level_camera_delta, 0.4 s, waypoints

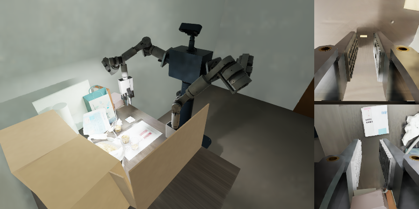R -213 632 945, 0 100 0, -77 0 -63, 20. L 96 757 606, 1 100 0, 72 -1 -70, 17. Camera 779, 0 56 83, 100 0 0

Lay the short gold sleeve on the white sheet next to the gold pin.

R500500500500500500501 L498507502500500500501
